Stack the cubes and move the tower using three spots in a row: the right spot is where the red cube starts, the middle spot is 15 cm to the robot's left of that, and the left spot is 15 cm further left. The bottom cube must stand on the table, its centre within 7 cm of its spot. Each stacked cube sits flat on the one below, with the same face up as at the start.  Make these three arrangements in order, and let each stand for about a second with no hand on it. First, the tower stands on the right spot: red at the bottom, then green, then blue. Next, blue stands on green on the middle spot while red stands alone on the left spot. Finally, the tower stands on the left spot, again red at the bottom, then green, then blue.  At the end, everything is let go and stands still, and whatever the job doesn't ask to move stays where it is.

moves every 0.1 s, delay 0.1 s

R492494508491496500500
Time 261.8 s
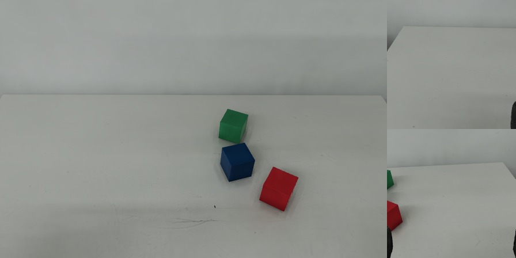C543 R581592297500522598600506499089 L429593294491526596600502509089

R483489515483492500500
R472477527478488500500
R465467536478487500500
R458470545475490501500
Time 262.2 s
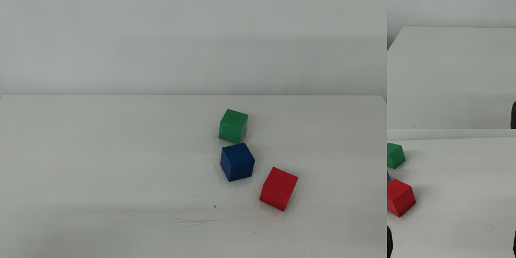C543 R573590303489546588599507509089 L429593294491526596600502509089

R455475550473493501500
R453483556473499499500
R452489559474502496500
R452496561477508494500
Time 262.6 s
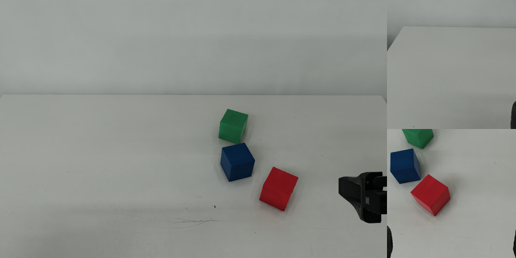C543 R556586321484574566599511512089 L429593294491526596600502509089

R454500561481512492500
R457504561487517491500
R461506560491521490500
R466506558496524490500
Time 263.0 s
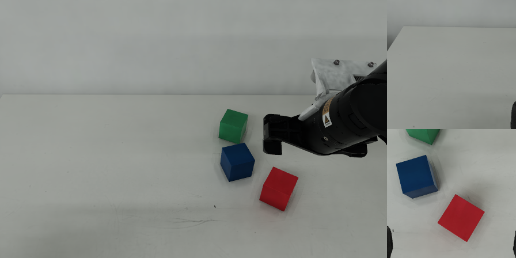C543 R537594343499587549600504495089 L429593294491526596600502509089

R470504557501526490500
R474502554506525492500
R477498552509523495500
R485490543510517497500
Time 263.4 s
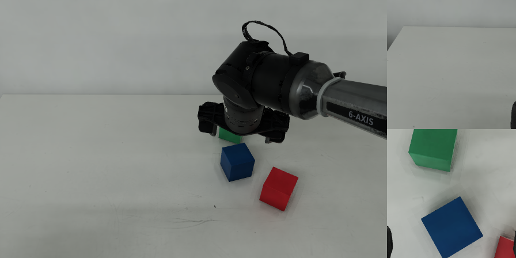C543 R520609362517588544596496472089 L429593294491526596600502509089

R492481536511512499500
R504467521509508498500
R511455510508506498500
R516448503508504497500
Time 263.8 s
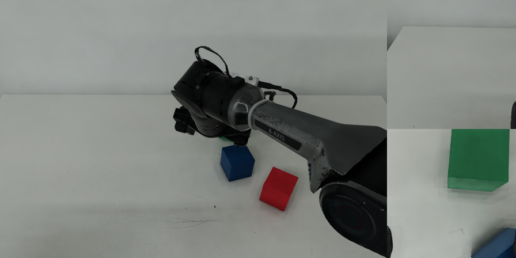C543 R514618370519587545594497465089 L429593294491526596600502509089

R517447501508504498500
R516448501508504498500
R515447501508503498500
R513451501507503498500
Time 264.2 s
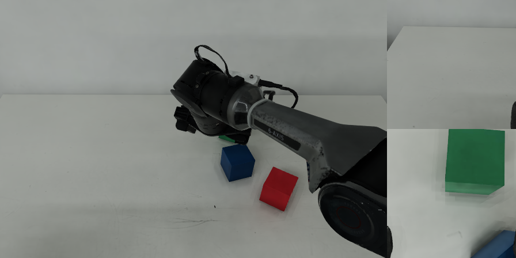C543 R515614371521585548593497464089 L429593294491526596600502509089

R510462499504503499500
R506476499503502500500
R502487500
R501495501
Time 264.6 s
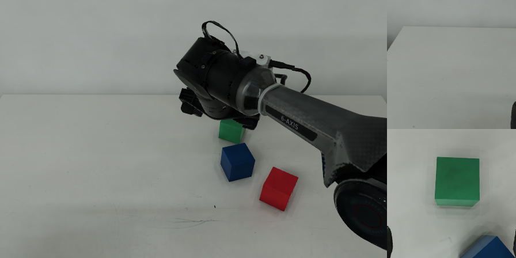C543 R518605371523583550592498461089 L429593294491526596600502509089

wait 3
R502507504
R505513509
R509523517
R512533523499501500500
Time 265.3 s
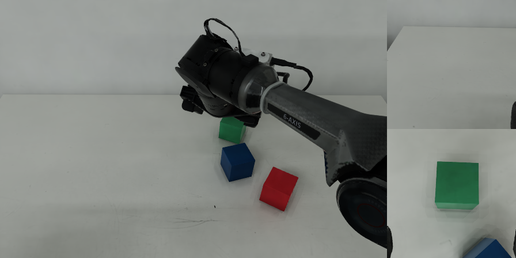C543 R519606373523583550592498461089 L429593294491526596600502509089

R514539526
R513539528
R511536527
R509533526
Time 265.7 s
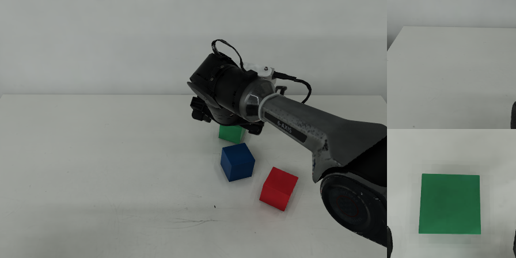C543 R524620380525584548591496460089 L429593294491526596600502509089

R507526522
R504520518
R501510512
R499502507
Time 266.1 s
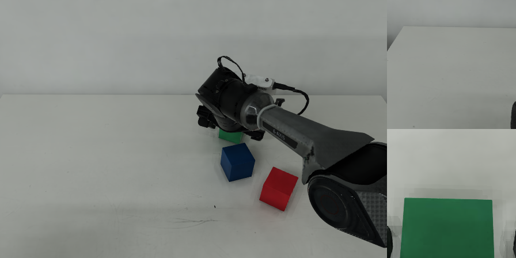C543 R527629385525584548592495460089 L429593294491526596600502509089

R498498505
R498497504
R498497504
R498497504
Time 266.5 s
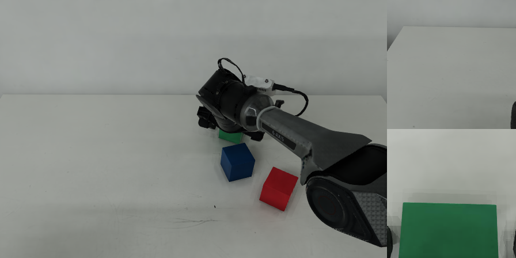C543 R527629386525584548592496460089 L429593294491526596600502509089

R498498503
R499499502
hold
hold
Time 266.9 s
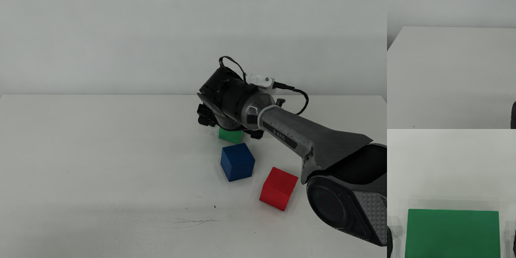C543 R526628386524584549592497460089 L429593294491526596600502509089

hold
hold
R500500500500501500460
R500501500500501500460
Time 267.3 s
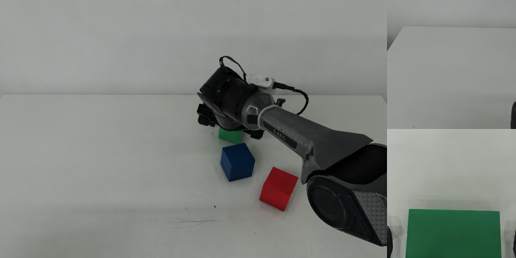C543 R526628387523584549592498460075 L429593294491526596600502509089

R500501499500501500460
R500501498500501499460
R500501498500501499460
R500500498499500499460
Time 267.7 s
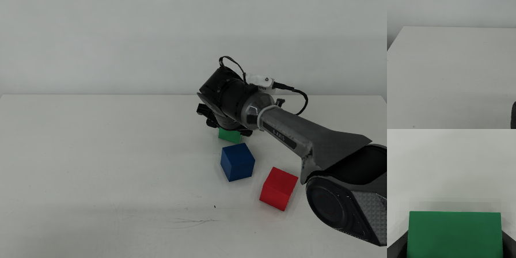C543 R526628387523584549592498460048 L429593294491526596600502509089

R500500498499500499460
R500489498501500500490
R500477498502500501490
R502458491502496502490
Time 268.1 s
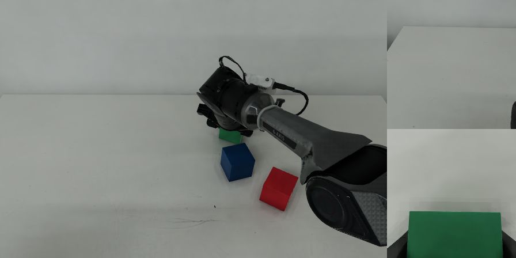C543 R526627386524584549591498460048 L429593294491526596600502509089

R505441486502492503490
R509440473500482504490
R512446465498474505490
R517463455497470504490
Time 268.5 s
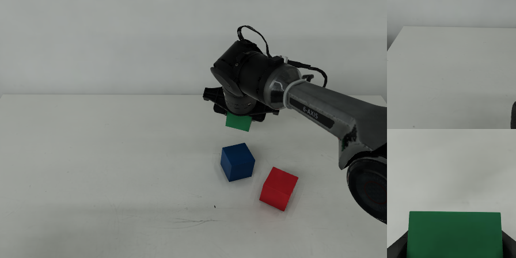C543 R530608378514585551597500474048 L429593294491526596600502509089

R518477449497469504490
R518491443499470504490
R517500441500471504490
R517508440504473504490
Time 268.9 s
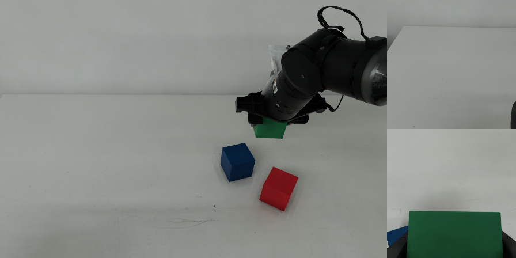C543 R539601358496588548600501508048 L429593294491526596600502509089

R517513440506475503490
R516518443508480502490
R516521447508485502490
R512520460505492502490
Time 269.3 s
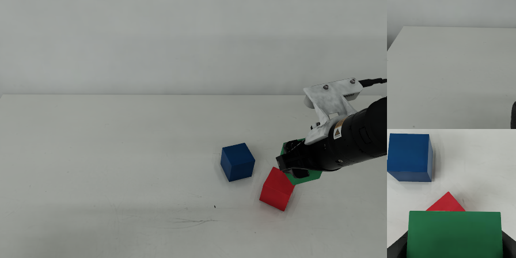C543 R547604335483585550593498535048 L429593294491526596600502509089

R510517471502498502490
R504512488500502503490
R500510499500503504490
R497509506499503504490
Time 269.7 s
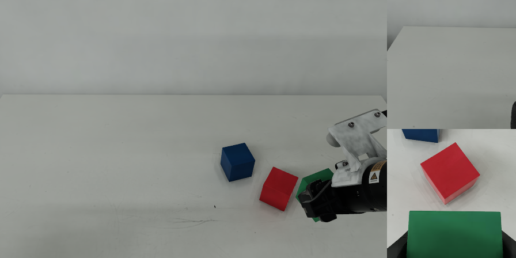C543 R550606325481584551592497540048 L429593294491526596600502509089

R496509507499504504490
R496509507499504504490
R496509507499504504490
R497509506499503503490
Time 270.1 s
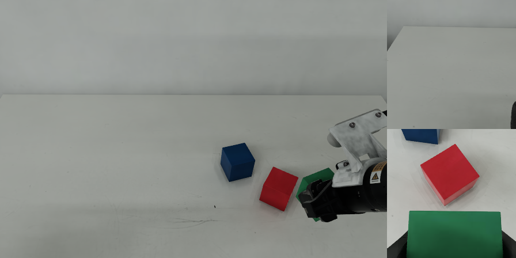C543 R550606326480583552592498539048 L429593294491526596600502509089

R499507503499502502490
R500504501
hold
hold
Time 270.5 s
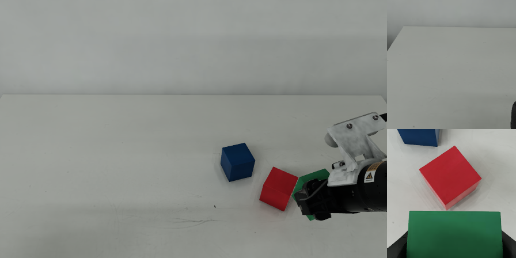C543 R549608327479583551593500537048 L429593294491526596600502509089

hold
hold
R496501510
R491501521
R484501535
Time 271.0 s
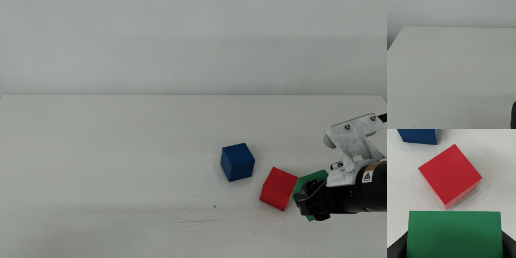C543 R549609329480584550593500537048 L429593294491526596600502509089

R479499546
R480501542
R483503534
R489500519
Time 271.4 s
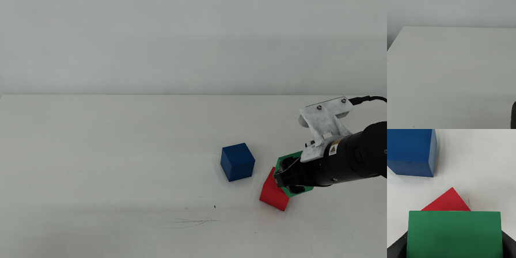C543 R544613342480585550593501536048 L429593294491526596600502509089

R493495509
R495491504
R496489503
R496493503
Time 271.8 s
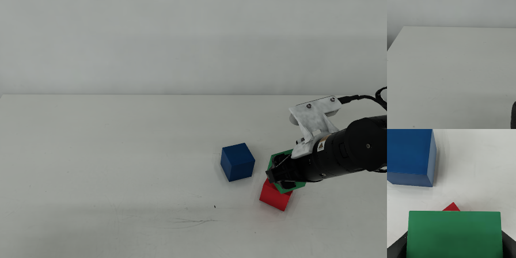C543 R543614344481585549593500536048 L429593294491526596600502509089

R496497503
R497501502
R498503501
R498504499
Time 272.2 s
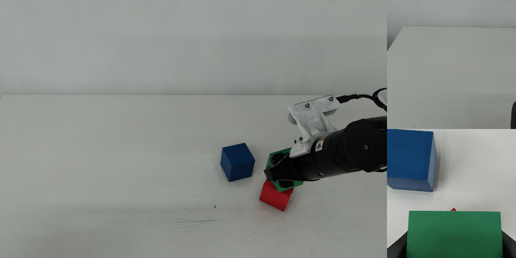C543 R542615345480584551593500536048 L429593294491526596600502509089

R498503499
R498500499
R498499498
R499498498
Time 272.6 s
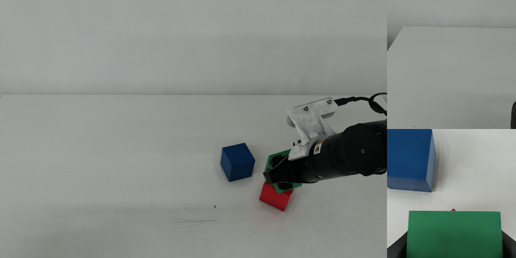C543 R542616345480584551593500536048 L429593294491526596600502509089

R499498498
R498498497
R499499498
R499499498
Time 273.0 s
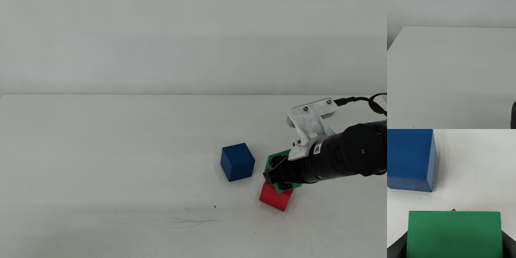C543 R542616345480584551593500537048 L429593294491526596600502509089

R499498498
R499499498
hold
hold
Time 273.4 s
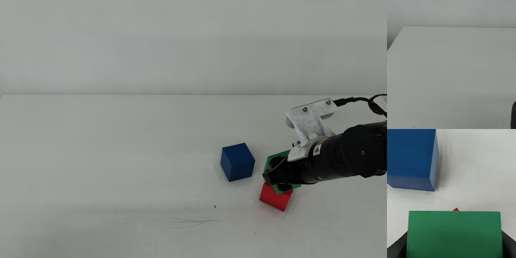C543 R542616345480584551593500537048 L429593294491526596600502509089

hold
hold
R501499500499500500540
R501498500499500500540
R502489495502499500534
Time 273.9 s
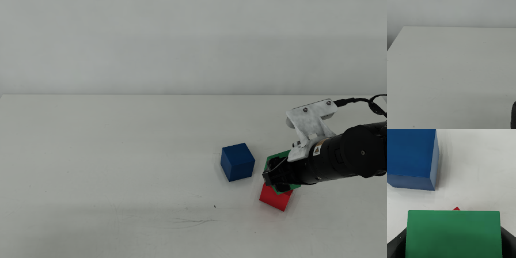C543 R542616344480584550593500537074 L429593294491526596600502509089

R503478491505499501515
R501462490504500503500
R499452491502502503500
R490454503496503502500
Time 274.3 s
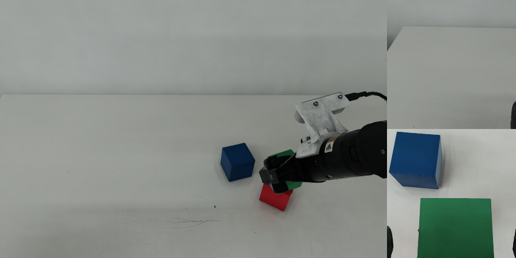C543 R543606341478582553593501537088 L429593294491526596600502509089

R482458515492505500500
R474479524486505496500
R471501527482506492500
R473530525482504490500
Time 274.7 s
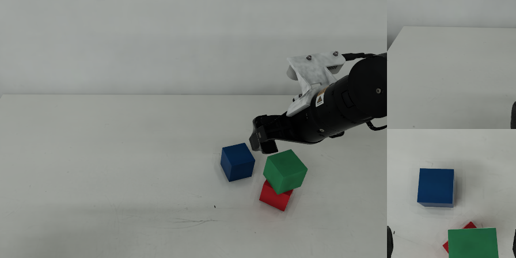C543 R534595348481588544595504531088 L429593294491526596600502509089

R476547523484502490500
R483547517488500492500
R489538512492499494500
R497519507496499497500
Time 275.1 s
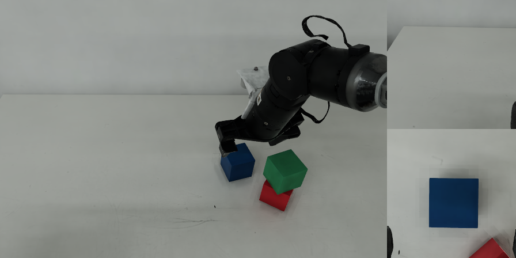C543 R525612354490595530596501530088 L429593294491526596600502509089

R501504504
R502496502
R503494501
R503494501
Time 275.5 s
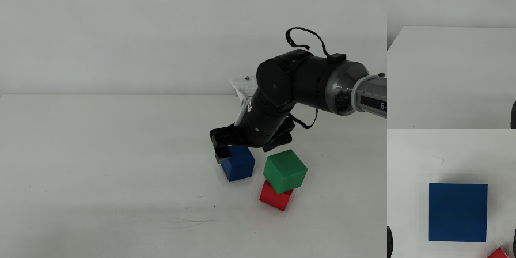C543 R525614355490595529595501530088 L429593294491526596600502509089

R503496500
R503496500
R503497500
R502497501
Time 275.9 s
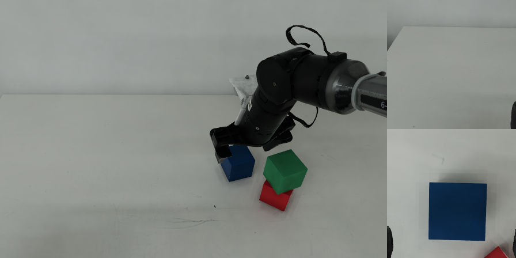C543 R525614354491596528595500530088 L429593294491526596600502509089

R501497501
R501498501
hold
hold
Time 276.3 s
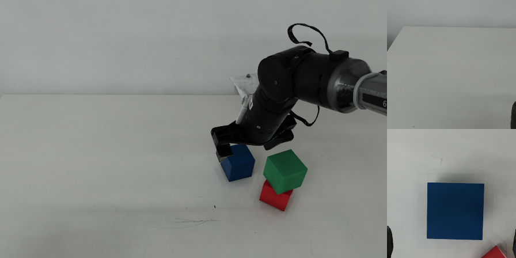C543 R526613355491595528595500530088 L429593294491526596600502509089

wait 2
R499509502501501499500
R499517505
R497530509
R495543510
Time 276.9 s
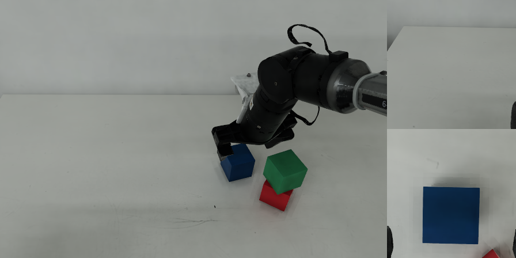C543 R526615356491595530595499530088 L429593294491526596600502509089

R495542509
R496536508
R498522505
R499511503
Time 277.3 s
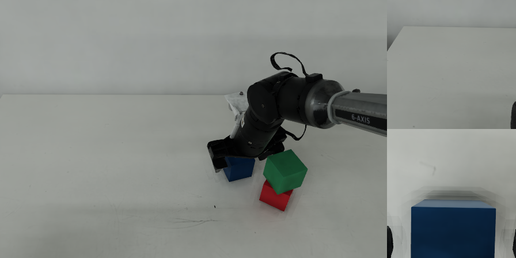C543 R525627358492595529595499530088 L429593294491526596600502509089

R499505502
R499503501
R499503501
R499504501
R499504500
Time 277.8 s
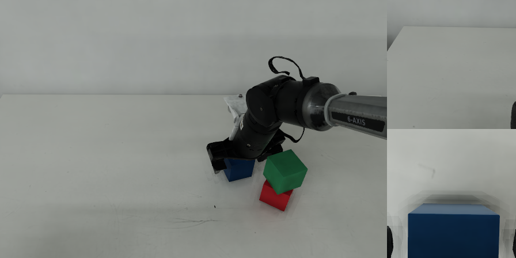C543 R525627359492595530595499530088 L429593294491526596600502509089

R500503500
R500502499
hold
hold
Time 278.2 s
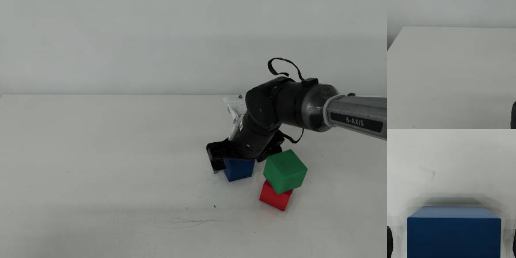C543 R525628359492595529596499529088 L429593294491526596600502509089

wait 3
R500500500501500500460
R500500500501500500460
R499500500501500500460
R499498500500500500460
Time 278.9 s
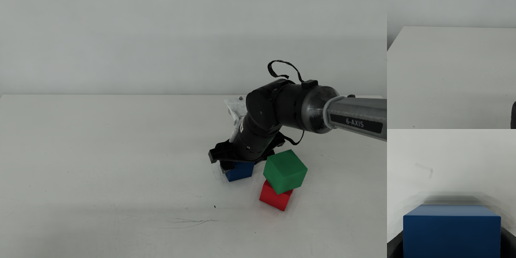C543 R525628359492595530596499529048 L429593294491526596600502509089

R499498500500500500460
R499498500500500500460
R499498500500500500460
R499487500502500501490
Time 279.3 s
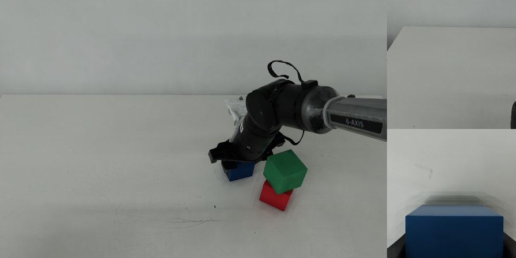C543 R525628359492595530596499529048 L429593294491526596600502509089

R499476500504500502490
R500456499507499504490
R501442498509498505490
R504434495509497504490
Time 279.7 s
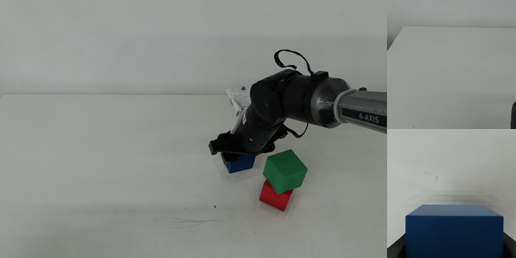C543 R524617359489592536595500530048 L429593294491526596600502509089

R506432492509496504490
R513444483505496502490
R518456476503496501490
R528473461498497499490
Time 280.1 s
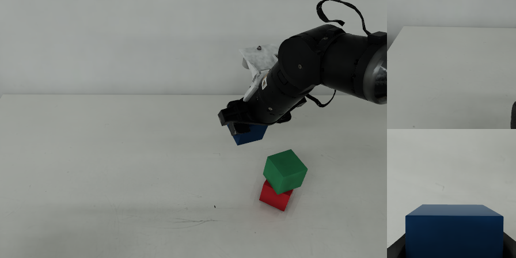C543 R527595355484589543594500535048 L429593294491526596600502509089

R535484449495497498490
R538500445491497496490
R536511446489498496490
R528520458489499496490
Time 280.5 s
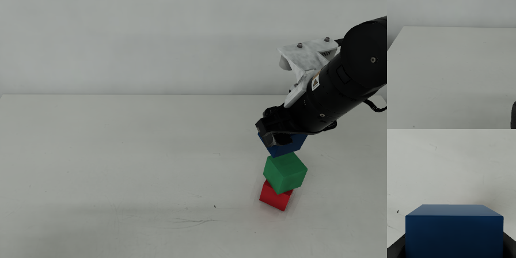C543 R539590338486591538593499538048 L429593294491526596600502509089

R521524467490500497490
R512519482493501498490
R505514492495501499490
R502510498496500500490
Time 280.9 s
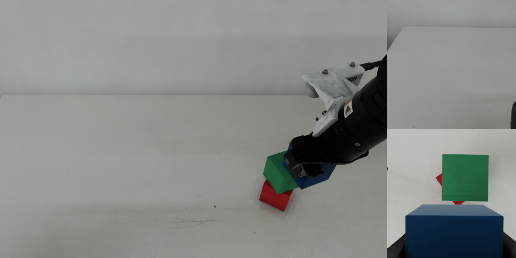C543 R544593330488594533593499538048 L429593294491526596600502509089

R501510499496501500490
R500510499496501500490
R500510499496501500490
R500509499497501500490
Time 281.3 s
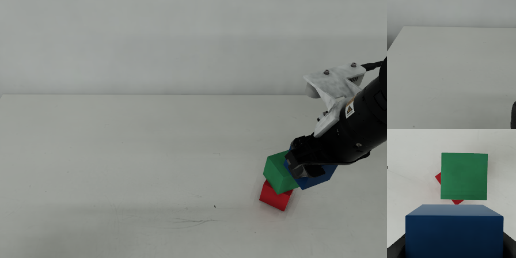C543 R545594329488594532593499538048 L429593294491526596600502509089

R500508500
R500506500
R500503500
hold
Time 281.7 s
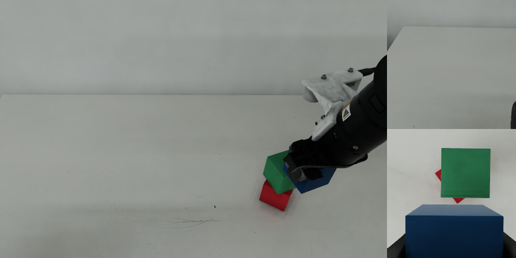C543 R545596329488595530593500537048 L429593294491526596600502509089

hold
hold
R498500509
R497500518
R495500530500499500490
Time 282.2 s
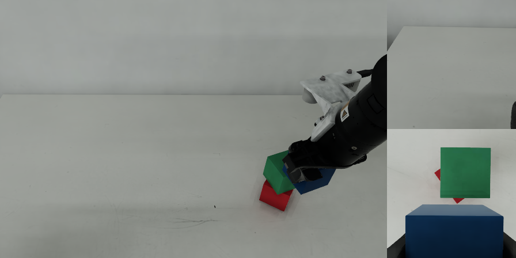C543 R545597331489595529593500537048 L429593294491526596600502509089

R493499538
R493501533
R495503526
R497500514
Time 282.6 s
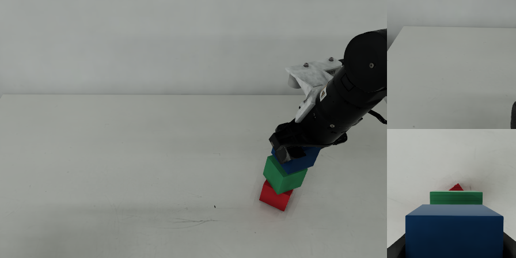C543 R542599342489595528593500537048 L429593294491526596600502509089

R498496506
R499493502
R499491501
R499495501
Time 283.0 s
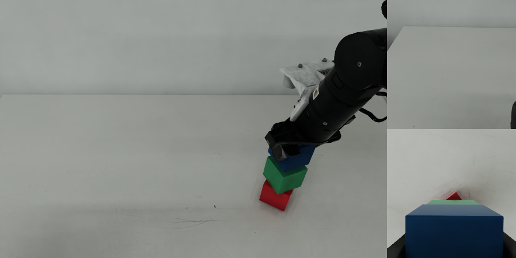C543 R542601343489595528593500537048 L429593294491526596600502509089

R499498502
R499501502
R499503501
R499504500
R500503500
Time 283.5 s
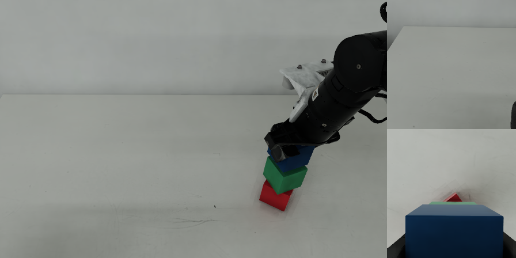C543 R542602344489595528593500537048 L429593294491526596600502509089

R499501501
hold
hold
R499498500
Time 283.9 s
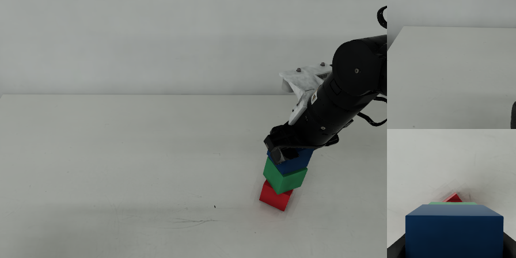C543 R542603344489595528593500537048 L429593294491526596600502509089

R499498500
R499498500
R499497500
R499497500
R500498500
